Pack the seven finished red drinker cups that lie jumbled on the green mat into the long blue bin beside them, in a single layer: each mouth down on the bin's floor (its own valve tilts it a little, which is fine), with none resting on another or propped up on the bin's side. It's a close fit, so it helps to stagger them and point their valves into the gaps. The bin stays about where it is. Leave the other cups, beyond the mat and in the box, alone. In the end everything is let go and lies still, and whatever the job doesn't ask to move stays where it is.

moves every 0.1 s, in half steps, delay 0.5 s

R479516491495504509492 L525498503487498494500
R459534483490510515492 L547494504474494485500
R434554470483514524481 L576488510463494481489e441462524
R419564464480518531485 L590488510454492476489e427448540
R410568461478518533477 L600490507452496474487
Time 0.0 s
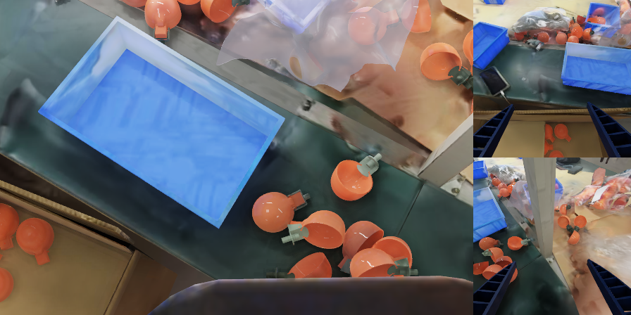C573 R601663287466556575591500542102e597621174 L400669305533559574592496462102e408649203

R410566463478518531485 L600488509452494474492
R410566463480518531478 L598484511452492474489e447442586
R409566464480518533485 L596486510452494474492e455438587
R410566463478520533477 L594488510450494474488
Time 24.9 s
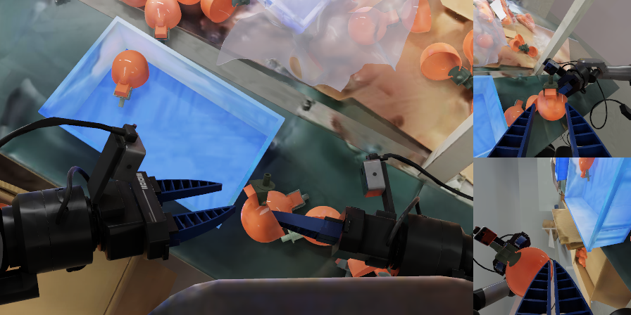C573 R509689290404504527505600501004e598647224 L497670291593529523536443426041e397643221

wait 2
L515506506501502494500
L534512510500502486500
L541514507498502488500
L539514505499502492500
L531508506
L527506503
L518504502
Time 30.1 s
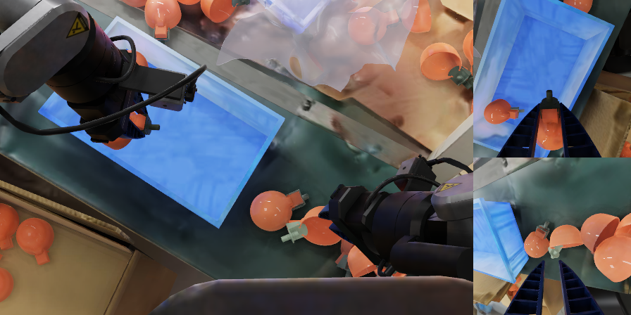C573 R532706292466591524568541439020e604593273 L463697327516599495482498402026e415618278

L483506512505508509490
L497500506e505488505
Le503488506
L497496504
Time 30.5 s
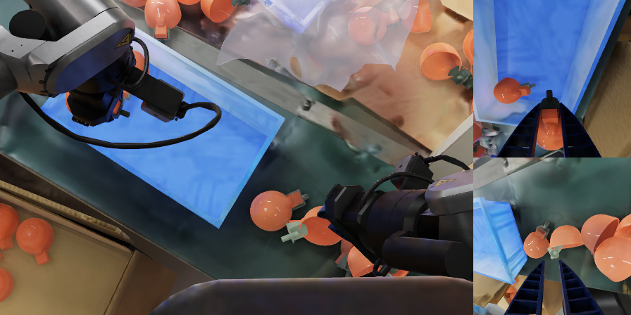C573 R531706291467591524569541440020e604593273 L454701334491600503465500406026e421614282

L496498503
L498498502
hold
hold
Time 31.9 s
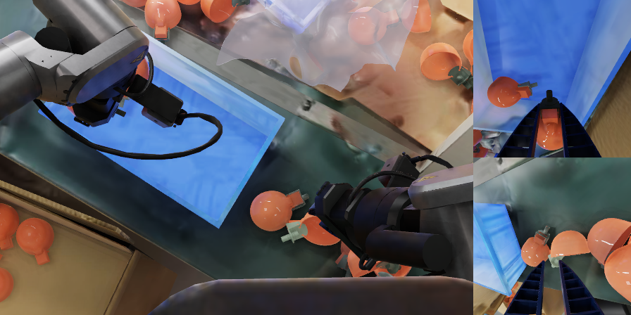C573 R528714294467591524569540440020e601601274 L451712337486599506463500407026e427617283

R496502501e508516487 L500514498
R498500500500502502480 L500508498500500500514
R500500502500500500480 L500504498500500500508
R500500500500500500492 L500502500500500500506
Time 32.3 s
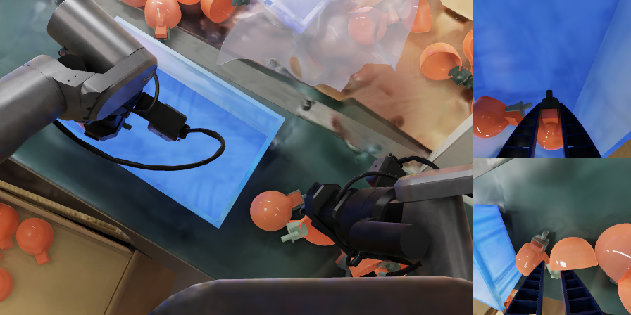C573 R526720295468592523569540440020e600609273 L451723337485599505464500407026e434624282

hold
hold
hold
hold
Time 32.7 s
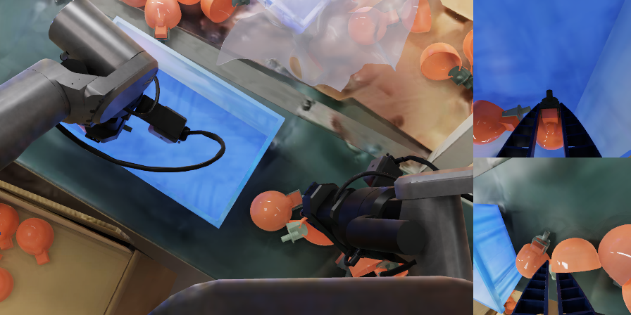C573 R526720296467592523569540440006e601611272 L451725336485599505464500407030e435625282

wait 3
R494490501 L500470500
R490480501 L500438500
R485452506508494503498 L499400504497496496500
R485432510517490506499 L501380504493492491500
R485418508532482510498e545484460 L527396492485482480500
R489412506542476511499 L553422477478474471500
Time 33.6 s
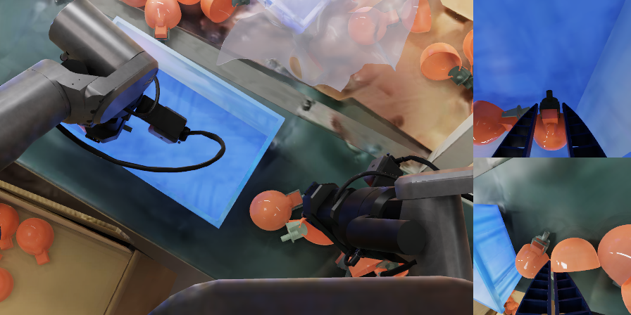C573 R526720295468592524569540440003e602610271 L451724336485599505463499407033e433623282

R495440495544476512498 L573450460471468465500
R497466496546474514499 L583464455469464464500
R505486489542474513499 L592474448467464462500e508500503
R507488493544476510499 L590476448467464462500e502504500
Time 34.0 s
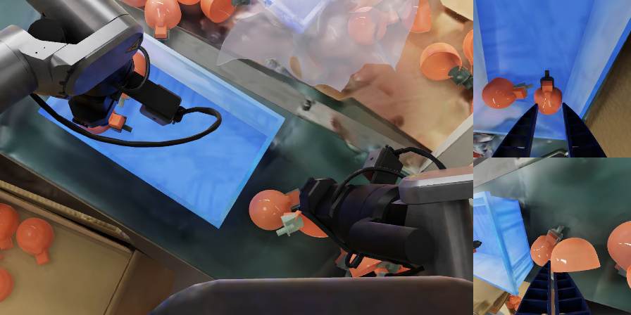C573 R523707298462586533572551452003e606608268 L453703334492600497470495405033e427615284

R510488497544476510499 L582476451467466464505
R506488497538478511499 L584476449467466464505
R514498498525488505499e509542412 L550486467481480478500
R494488499519492510499e494552410 L552484467481480478500
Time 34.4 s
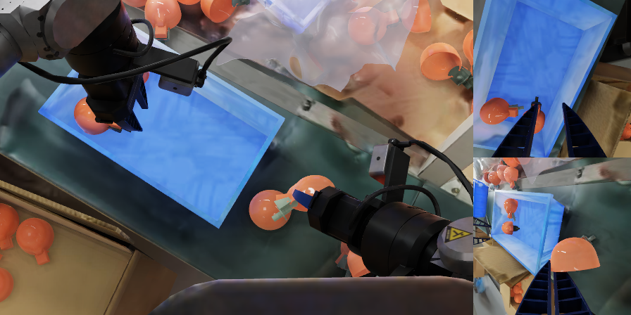C573 R520697299447569550572567485003e614610256 L468696326518596479488481403033e427614284

R496488501517492508499 L536486481486484484500e487502494
R517506504512496500499 L513498490495496493500e494490501
R523508509520494501499 L530490482486484486500
R506496501523486503499 L532488480486484486500
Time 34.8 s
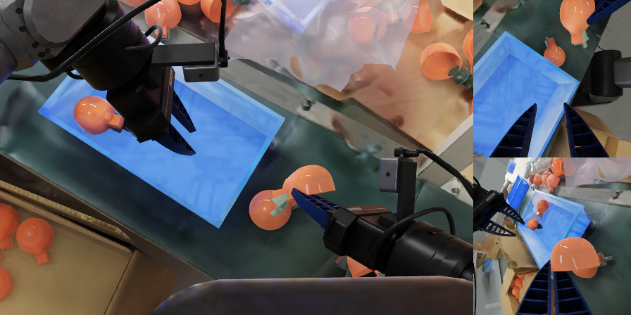C573 R520692298432546557566572521003e618618237 L486691315548581466503459409038e426617283

R497488494533476506499 L539488471484484482500
R498482500544474510499 L556480468479476477500
R502488502543474508499 L554484465479480477500
R500488502539478507499 L539488473484484482500
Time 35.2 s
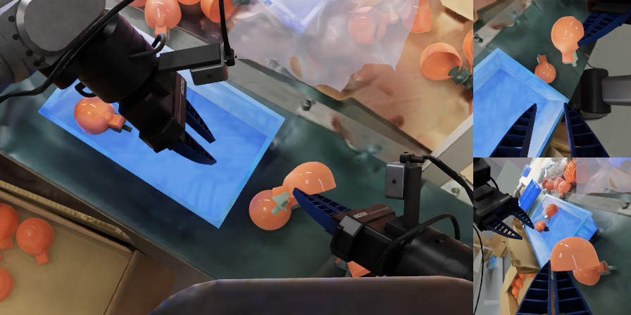C573 R520691299428537558562572531003e617623229 L493689312559573465507452413038e424619281

R501490504529484506499 L521492489491492491500
R500494502521488505499 L503498496
R500498502510492503499
hold
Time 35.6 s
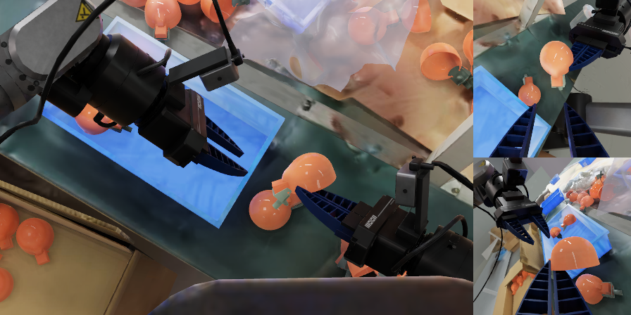C573 R520686298416514552548562562002e616622240 L504686305575556465511438422038e420624277

hold
hold
hold
hold
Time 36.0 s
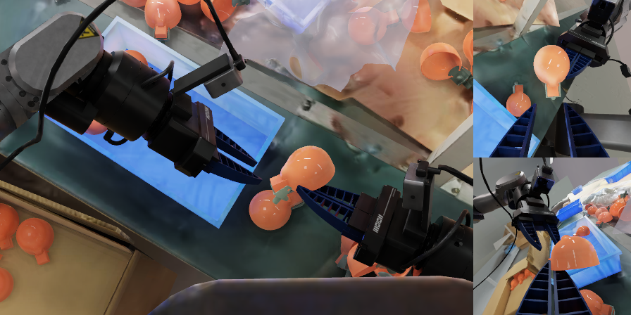C573 R520684298411503545540552575002e613625244 L506685303578552466511434425038e420627276

L515508492502496500500
L530518486502494502500
L529524478
L530522480
L524518485
L519516487
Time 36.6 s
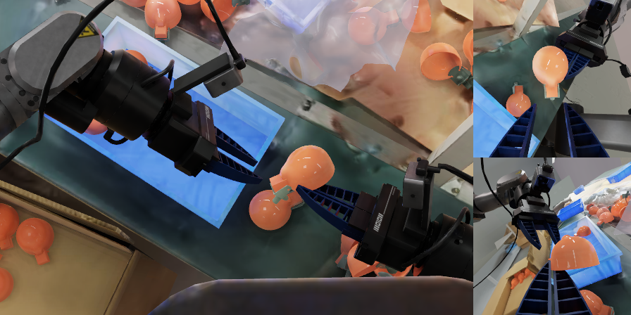C573 R520685299410503544539552576002e613625245 L508685304579552467512435425038e420627275

L513514492
L509512493
L503508496498498502462
L499504496498498502462
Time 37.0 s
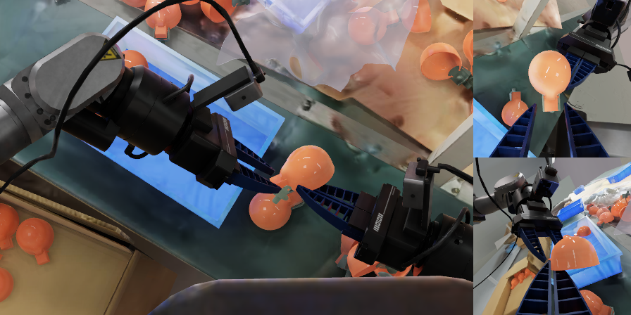C573 R520685299410503544539552576002e613625245 L513689301579553469513435425038e420629275

L498502498500500500475
L498504498500500500475
L498504498498500500475
hold
